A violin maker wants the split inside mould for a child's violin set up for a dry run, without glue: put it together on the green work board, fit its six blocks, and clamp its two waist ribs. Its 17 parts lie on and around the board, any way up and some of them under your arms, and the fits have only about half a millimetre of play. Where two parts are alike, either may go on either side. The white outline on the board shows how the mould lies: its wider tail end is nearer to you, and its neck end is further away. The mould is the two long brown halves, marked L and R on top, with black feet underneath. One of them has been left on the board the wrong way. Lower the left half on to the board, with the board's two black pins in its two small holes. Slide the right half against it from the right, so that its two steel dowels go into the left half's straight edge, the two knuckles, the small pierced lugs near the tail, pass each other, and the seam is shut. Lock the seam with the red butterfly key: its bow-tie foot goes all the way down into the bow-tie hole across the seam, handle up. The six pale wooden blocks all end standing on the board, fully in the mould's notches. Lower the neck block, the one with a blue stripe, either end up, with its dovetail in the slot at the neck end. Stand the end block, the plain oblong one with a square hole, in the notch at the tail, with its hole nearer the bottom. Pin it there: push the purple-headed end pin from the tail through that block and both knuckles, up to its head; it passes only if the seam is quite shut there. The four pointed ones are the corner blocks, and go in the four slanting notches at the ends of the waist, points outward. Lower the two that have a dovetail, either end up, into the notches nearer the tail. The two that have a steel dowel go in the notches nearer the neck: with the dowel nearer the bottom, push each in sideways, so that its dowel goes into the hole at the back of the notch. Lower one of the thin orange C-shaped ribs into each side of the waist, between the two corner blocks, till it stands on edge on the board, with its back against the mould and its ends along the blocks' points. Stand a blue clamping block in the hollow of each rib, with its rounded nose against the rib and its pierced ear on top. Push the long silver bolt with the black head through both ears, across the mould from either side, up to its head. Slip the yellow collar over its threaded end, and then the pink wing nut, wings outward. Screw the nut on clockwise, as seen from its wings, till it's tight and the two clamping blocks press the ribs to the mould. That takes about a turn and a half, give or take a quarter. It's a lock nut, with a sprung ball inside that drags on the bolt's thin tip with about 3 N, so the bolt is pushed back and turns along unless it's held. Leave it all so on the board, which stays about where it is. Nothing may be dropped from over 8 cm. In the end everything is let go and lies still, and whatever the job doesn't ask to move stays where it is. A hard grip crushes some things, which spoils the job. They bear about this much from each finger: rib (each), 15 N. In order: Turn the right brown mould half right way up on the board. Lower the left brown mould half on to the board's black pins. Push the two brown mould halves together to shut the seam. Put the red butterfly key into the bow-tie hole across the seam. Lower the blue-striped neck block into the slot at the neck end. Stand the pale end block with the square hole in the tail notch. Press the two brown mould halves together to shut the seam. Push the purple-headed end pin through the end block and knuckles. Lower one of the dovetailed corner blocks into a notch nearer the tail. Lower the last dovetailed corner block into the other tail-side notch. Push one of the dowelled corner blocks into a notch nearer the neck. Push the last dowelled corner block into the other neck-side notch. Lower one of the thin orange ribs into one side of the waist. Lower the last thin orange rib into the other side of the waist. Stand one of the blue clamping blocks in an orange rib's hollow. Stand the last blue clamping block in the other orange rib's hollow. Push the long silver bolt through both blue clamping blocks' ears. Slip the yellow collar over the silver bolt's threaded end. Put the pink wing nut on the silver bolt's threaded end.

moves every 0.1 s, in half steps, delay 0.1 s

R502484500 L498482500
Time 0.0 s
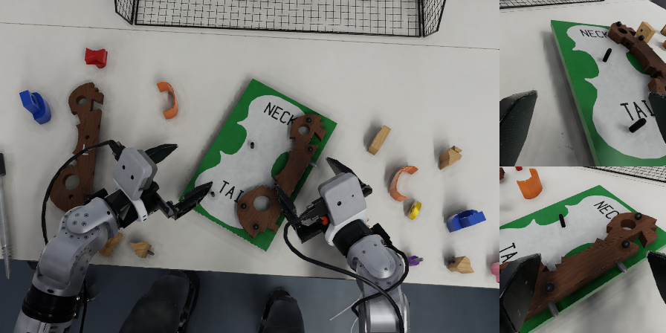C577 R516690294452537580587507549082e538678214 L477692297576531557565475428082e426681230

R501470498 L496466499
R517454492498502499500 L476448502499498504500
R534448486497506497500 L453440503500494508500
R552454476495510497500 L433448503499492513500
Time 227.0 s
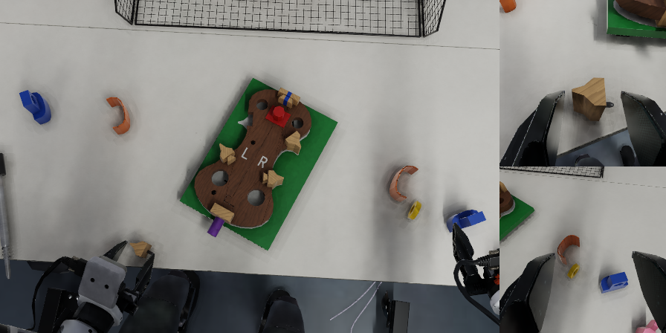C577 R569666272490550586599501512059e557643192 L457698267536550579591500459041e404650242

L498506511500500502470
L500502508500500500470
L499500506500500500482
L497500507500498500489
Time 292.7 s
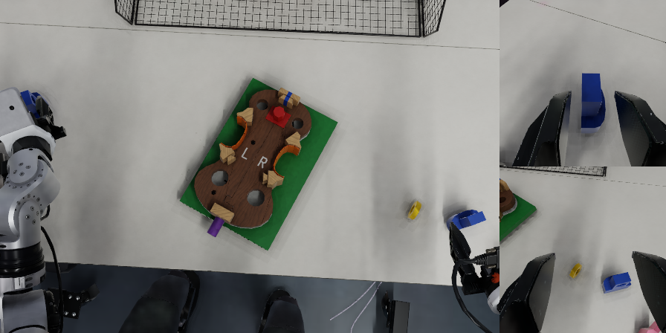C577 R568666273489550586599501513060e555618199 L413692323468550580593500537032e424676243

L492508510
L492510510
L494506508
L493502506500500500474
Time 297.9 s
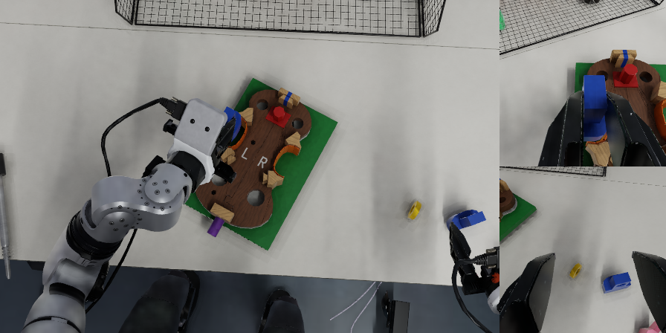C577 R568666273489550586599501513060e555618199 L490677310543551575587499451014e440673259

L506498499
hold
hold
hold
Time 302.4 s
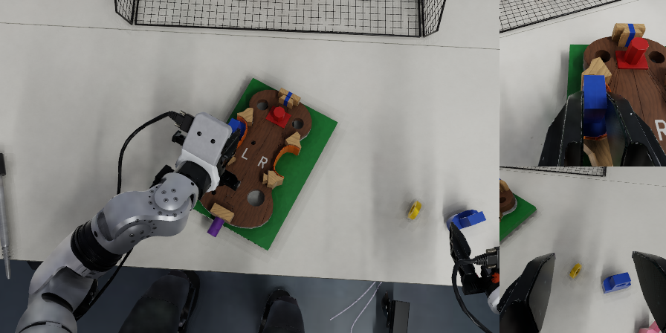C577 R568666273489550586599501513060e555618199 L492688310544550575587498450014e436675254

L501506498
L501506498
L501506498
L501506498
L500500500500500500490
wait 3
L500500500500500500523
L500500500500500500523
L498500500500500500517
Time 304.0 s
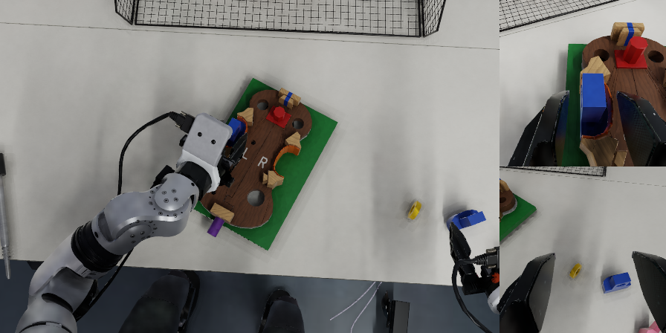C577 R568666273489550586599501513060e556619200 L492689310544550574586498450035e435675254

R530548497500486500482 L486474483
R544566494500480498489 L472464476
R551568490499478496500 L461462474
R545556492499482496500 L460466478
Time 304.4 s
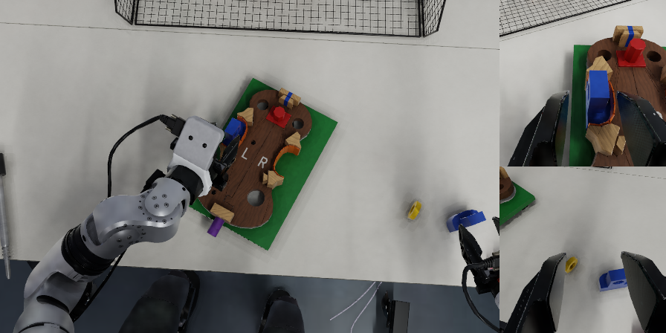C577 R572675273480550584598503522042e558624205 L488685308543550575587499450035e433675253

R545546492501486496500 L451470485500504498524
R543542492501488498500 L438474490500504500524
R541544492501486498500 L429474494500504500514
R534522494501494496500 L431472495
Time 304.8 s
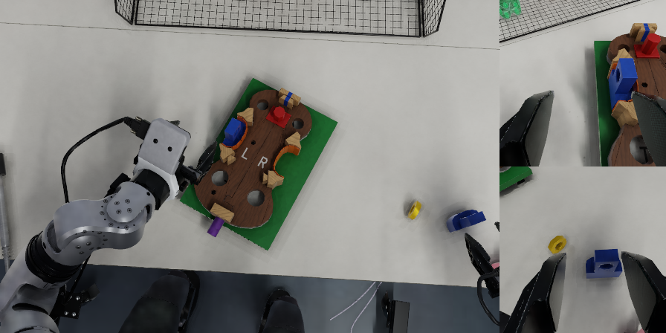C577 R578686272469550581594504534042e561634213 L476680306543550575587501450058e423672250

R524502497 L427472496
R514492497 L426472499
R508496498e500506490 L426470499
R506496499e501508487 L424468501501502496500
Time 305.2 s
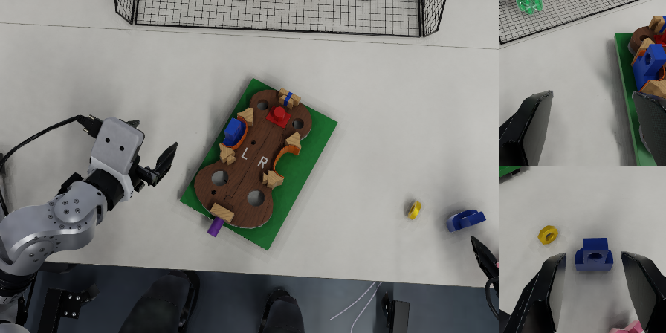C577 R580687271469550581594502534042e561638215 L464677305544551574586500449059e414667245

R502496501 L421466504
R504490507 L416464509504500499500
L414466510
R504506493 L414466510
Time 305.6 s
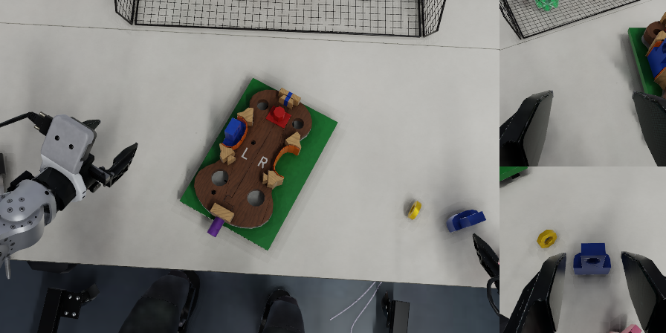C577 R581686272470549582594501534042e561639214 L449673304546552572585499447059e406660237

R501506494 L412464508506500499500
R501502496 L416464509506500499500
L424466509506498501500
L441472510506498501500
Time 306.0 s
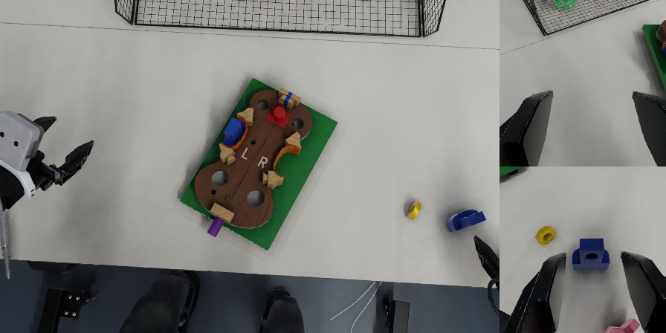C577 R581686271470550581594501534042e561639213 L436670304547551572584498446059e403655232

L450478507
Re500510492 L458482506
Re500510492 L462484505
R499496504 L466486504
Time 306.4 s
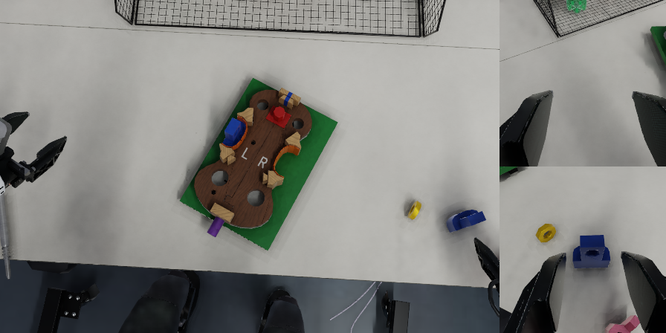C577 R581687270470552580594502534042e561639213 L429667305547550573584499446059e402653230

R496492511 L470486503
L474488504
R499506496 L476488503
R499506496 L474490504
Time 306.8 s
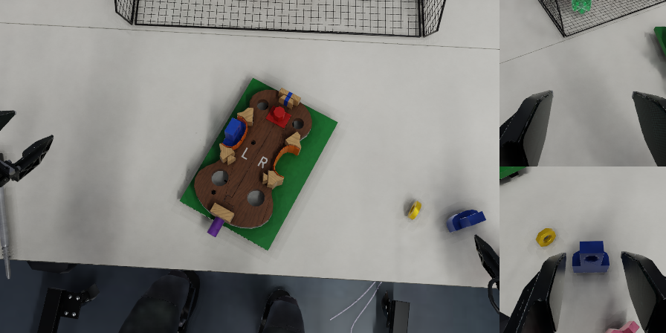C577 R581686272470550581594501534042e561640212 L426666305547550573584499446059e402652230

R500504498 L476490503
L482492502
L488492503
L492494502
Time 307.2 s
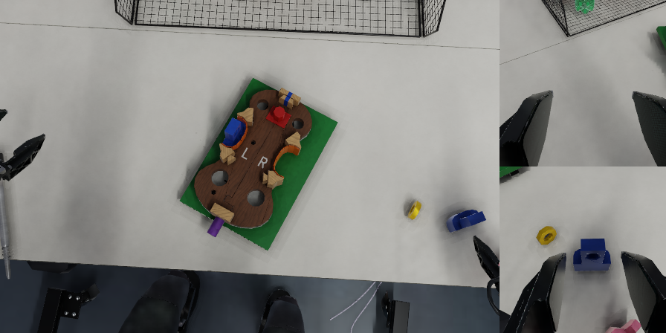C577 R581686271470550581594502534042e561640212 L424666305547550573584499446059e401651229

L492494502
L492494502
L492494502
L494496501
L496498501
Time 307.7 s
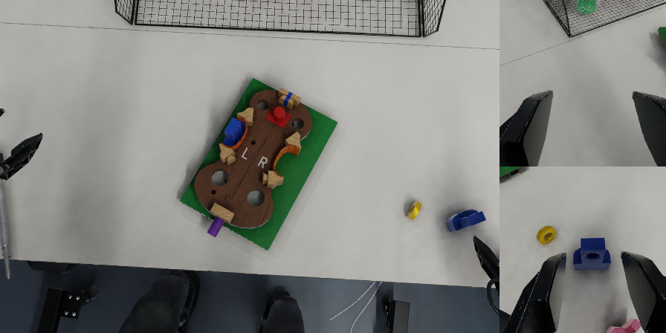C577 R581687271470550581594502534042e561640212 L423665305546550573585500447059e401651229

hold
hold
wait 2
R498510509
R494522520502500500500
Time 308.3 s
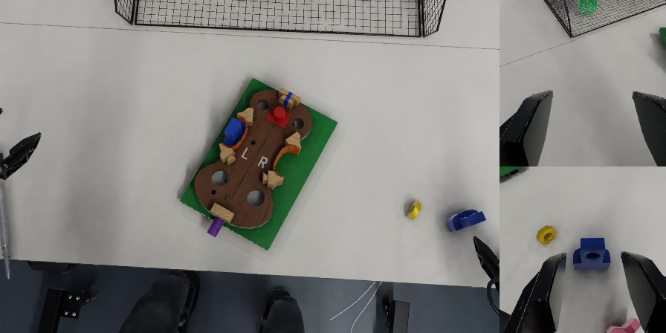C577 R581687272470550581594502534042e561641213 L423665305546550574585500447059e401651229

R494528526
R495522524
R498514519
R497512515
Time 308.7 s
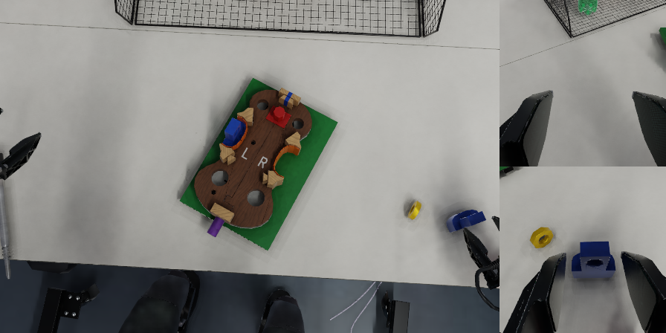C577 R579692276470549582594502534042e561645215 L423665305546550574585500447059e401651229

R497512513
R496512511
R498510509
R496510511
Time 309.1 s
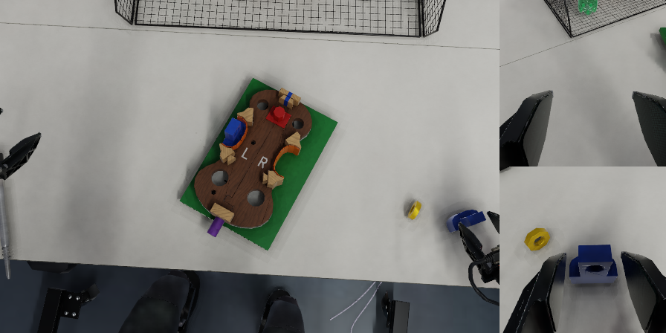C577 R579694277470550582594502534042e560647217 L423665305546550574585500447059e401651229

R496510511
R496506509
R499502504500498500470
R499498504500498500470
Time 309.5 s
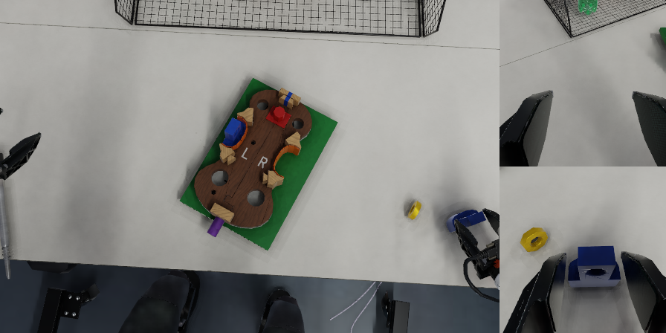C577 R578696278470550582594501533037e560649218 L423665305546550574585500447059e401651229

R499498504500498500481
R499496502500498500489
R499496502502498500489
R499498502502500500489
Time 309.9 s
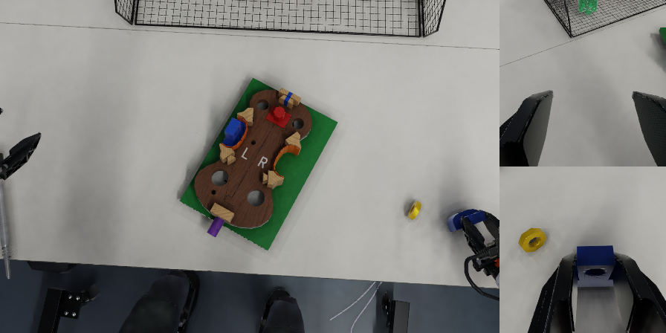C577 R578696279470550581594502534024e560649218 L423665305546550574585500447059e401651229

hold
hold
hold
hold
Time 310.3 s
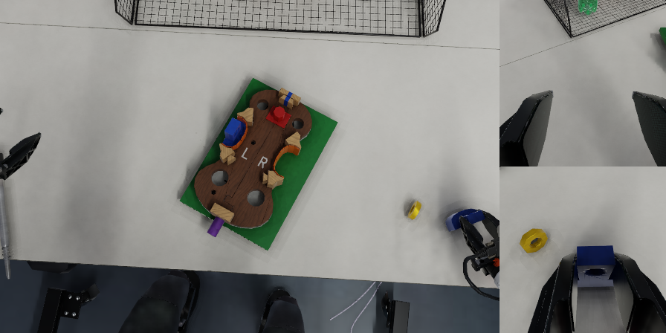C577 R578696279470549581594501534024e560648218 L423665305546550574585500447059e401651229

R500482500
R498466500
R479456505499494502490
R456458512499490504490
R432472518497482503490
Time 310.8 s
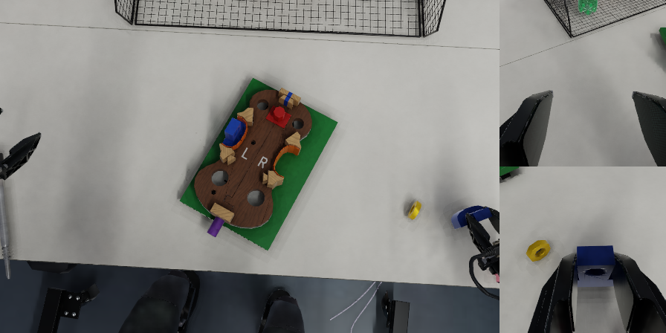C577 R576688280469549582593500536024e561643216 L423665305546550574585500447059e401651229

R421482521496476501490
R421492521496476501490
R424492518498478499490
R420490519498476499490
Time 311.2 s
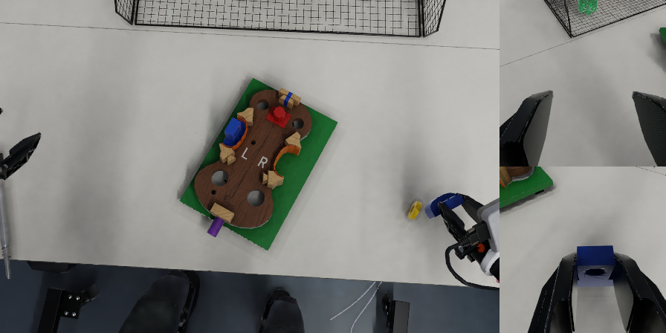C577 R564685283459549576588501547024e561638216 L423665305546550574585500447059e401651229

R419488521498476500490
R417488521498476500490
R417488521498476499490
R417486523500474498490
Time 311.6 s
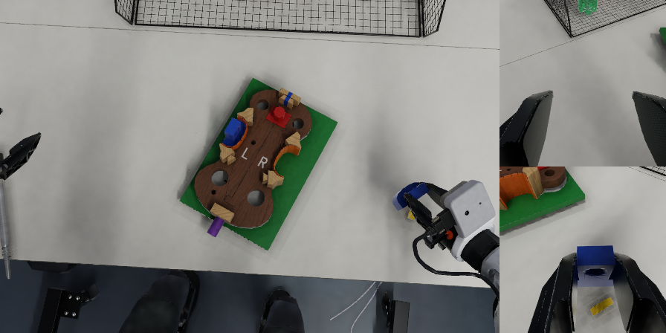C577 R552683286450550571582502557024e561636217 L423665305546550574585500447059e401651229

R413486524500474500490
R413486524500474500490
R415484524500476500490
R415482524500476498490
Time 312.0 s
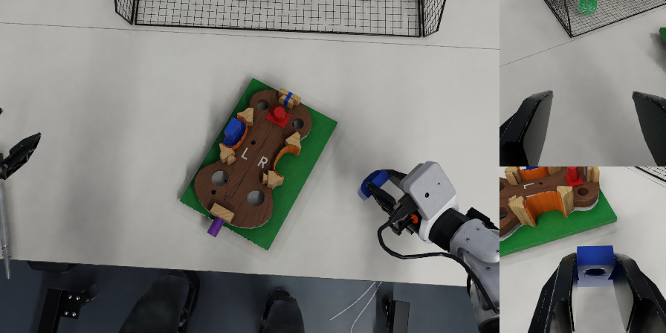C577 R539681290441551563573502568024e561636221 L423665305546550574585500447059e401651229

R415482524500474498490
R415482524502474500490e490518537
R423484522502476500490e488520538
R433480520504478499490
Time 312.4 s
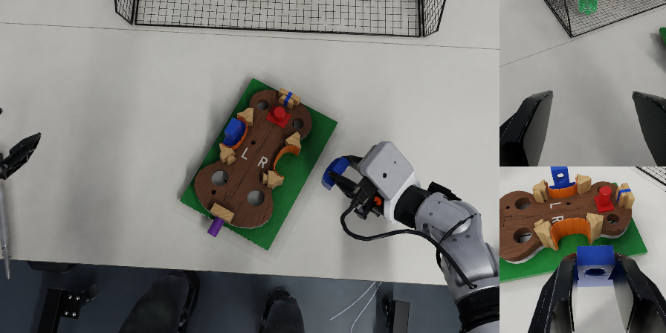C577 R525679294433551553563503577024e559637227 L423665305546550574585500447059e401651229

R444480517501482498490
R452482515504484499490
R464486513504488499490
R470490511504490499490
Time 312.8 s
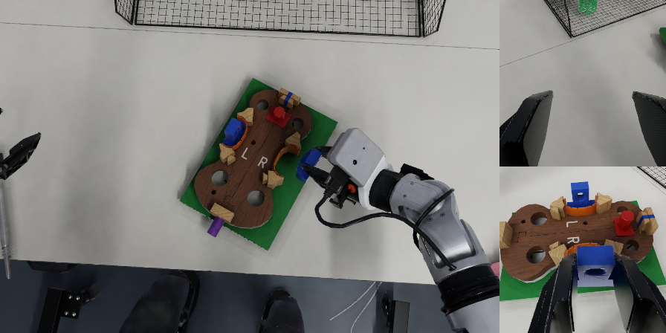C577 R516678296428552546555503583024e557639232 L423665305546550574585500447059e401651229

R472492511504492499490
R473496508502492500490
R475498508502494500490
R477498507504494499490
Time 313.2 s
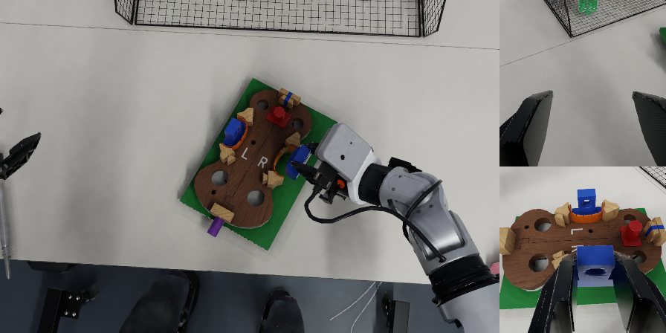C577 R513678297427552544553503585024e556640234 L423665305546550574585500447059e401651229

R475496508504494499490
R479494509504494499490
R483492508504494501490
R489492505
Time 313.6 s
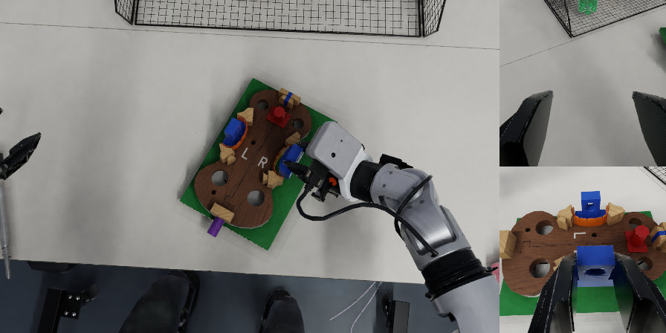C577 R511679298426552543552503586024e555641236 L423665305546550574585500447059e401651229

R488490503504496501490
R488490503
R490490502
R490490502
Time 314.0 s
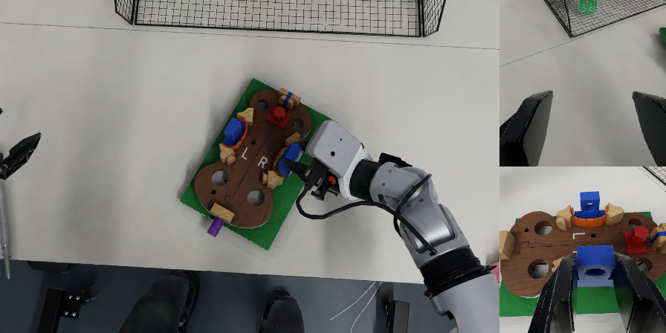C577 R510679298426552542551503586024e555641236 L423665305546550574585500447059e401651229

R492492502
R496494501
R498496500
hold
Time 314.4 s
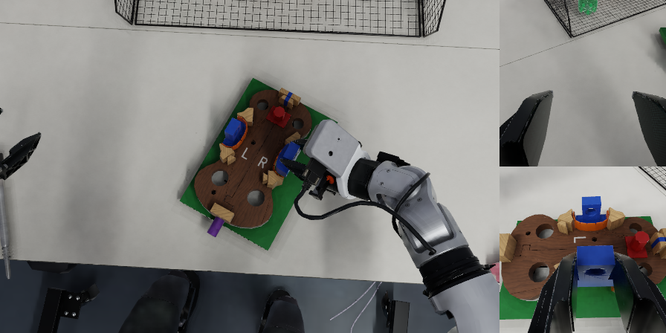C577 R509678299425551542550502586024e555641236 L423665305546550574585500447059e401651229

hold
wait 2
R502502501497500503490
R503504503491500506490
R505506505487500507490
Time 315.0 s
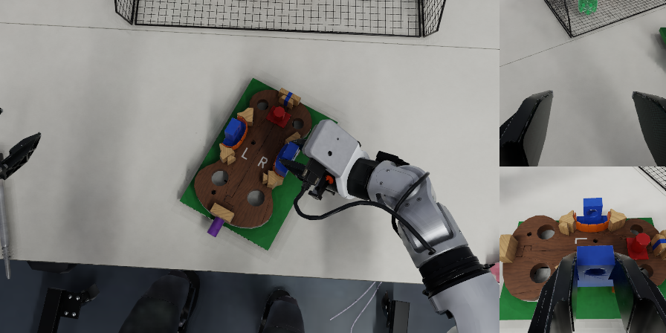C577 R509678298425551541550503587024e555641237 L423665305546550574585500447059e401651229

R506504507486502509490
R505506503489502507490
R502510501493502504490
R502508500
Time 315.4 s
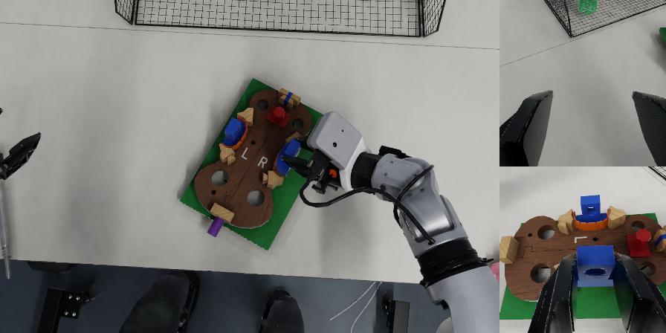C577 R510679300423551539550510586024e554642239 L423665305546550574585500447059e401651229

R500508500
R502508500
R502506501
R504506501
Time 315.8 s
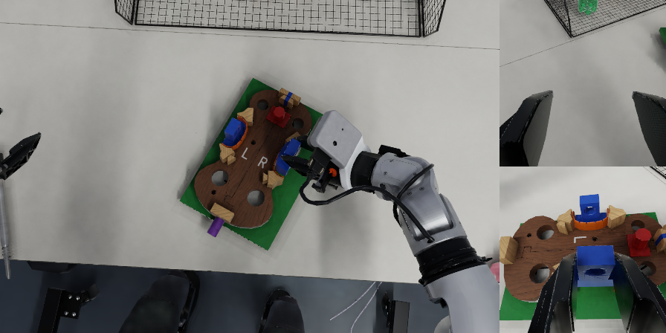C577 R510679300423551538550510586024e553642239 L423665305546550574585500447059e401651229

R505504503
R502504501
R500504500502500500490
R499506496507500496490
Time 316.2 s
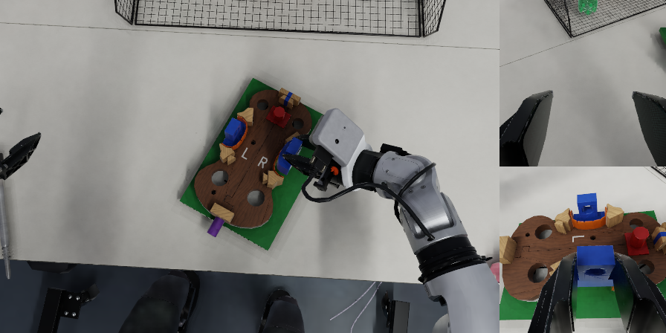C577 R510679300423551538550511586024e553642239 L423665305546550574585500447059e401651229

R499506494511500493490
R498510492512500491490
R498510490513500493490
R498512492507500496490
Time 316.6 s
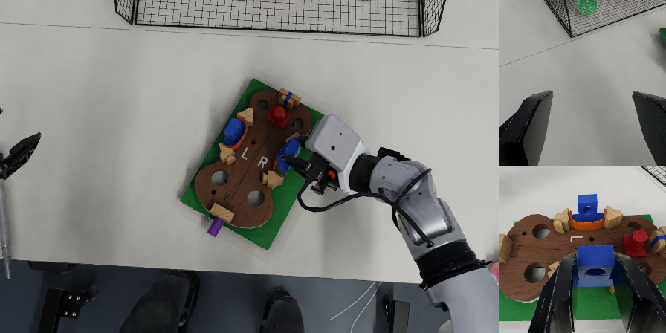C577 R510680300424550542550504586024e554643238 L423665305546550574585500447059e401651229

R499512494
R501510498
R501508496
R499508496
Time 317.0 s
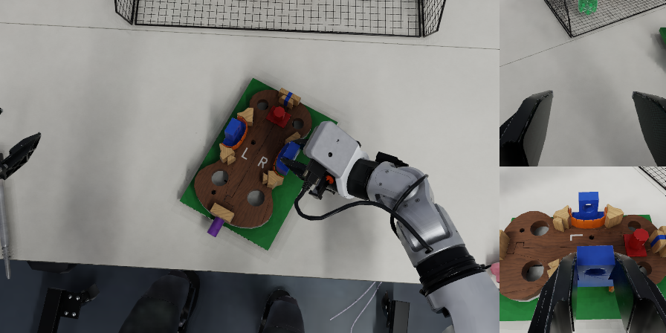C577 R510680299425550543550501586024e555643237 L423665305546550574585500447059e401651229

R499508496
R501508498
R500504498
hold
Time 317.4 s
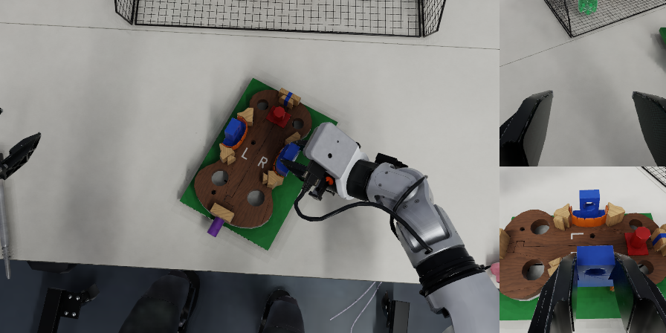C577 R510681299425550543550501586024e555643237 L423665305546550574585500447059e401651229

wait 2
R500508500
R500514500
R500512502
R500512502
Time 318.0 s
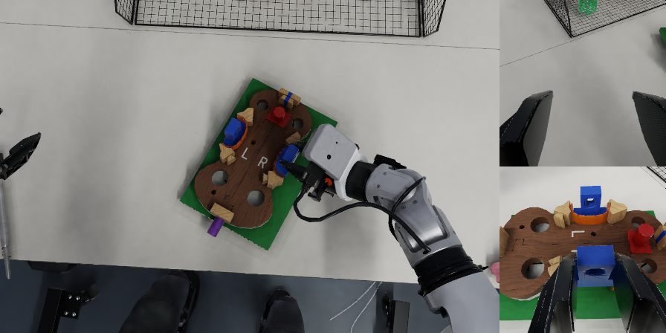C577 R510683299425550543550502586024e554644237 L423665305546550574585500447059e401651229

R500514502
R500514500
R500514500
R500514500
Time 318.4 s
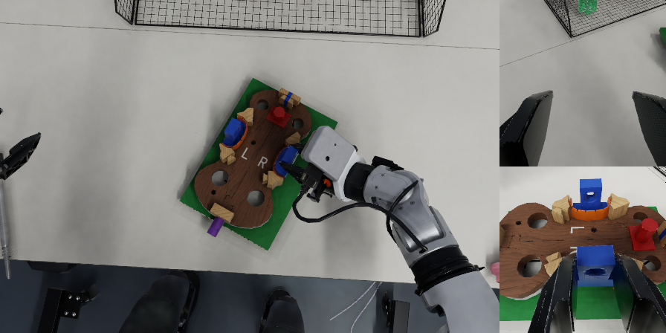C577 R510685299425550543550501586024e554646237 L423665305546550574585500447059e401651229

R499514502
R500514502
R500514502
R500514500
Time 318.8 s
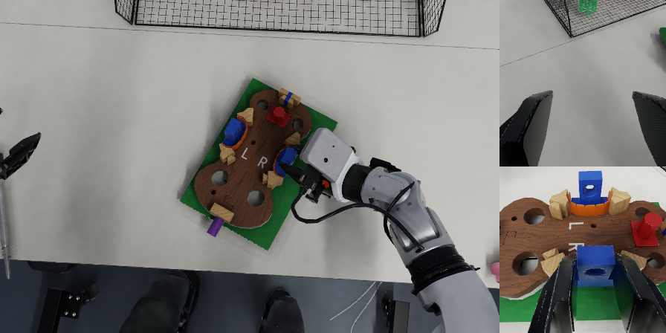C577 R509688299425550543551501586024e553647238 L423665305546550574585500447059e401651229

R498512500
R498512500
R500508500
R500508500
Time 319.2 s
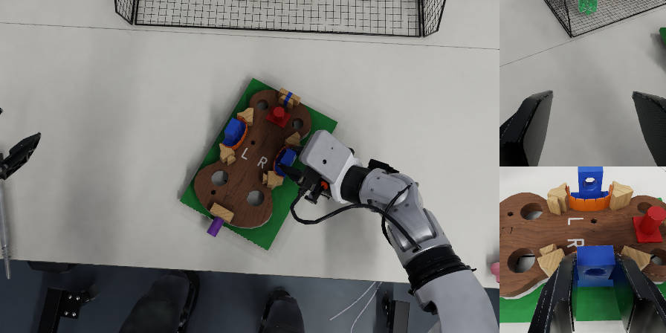C577 R509689299425550543550501586024e553648238 L423665305546550574585500447059e401651229

R500506498
R500506498
R500500500
hold
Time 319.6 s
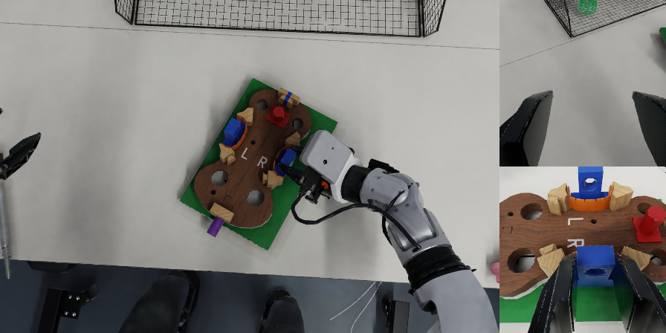C577 R509689299425550543550501587024e553648238 L423665305546550574585500447059e401651229

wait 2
R500500500500500500515
R500500500500500500515
R500498500500500502511
hold
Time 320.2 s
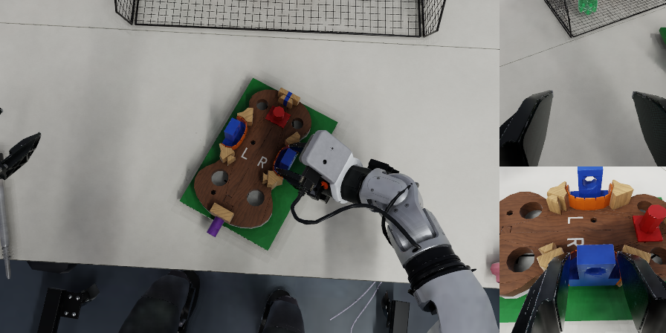C577 R509690299425550543550501586037e553648238 L423665305546550574585500447059e401651229

hold
hold
hold
R509488496 L487512497490490502481
R518476490 L474526496478480503481
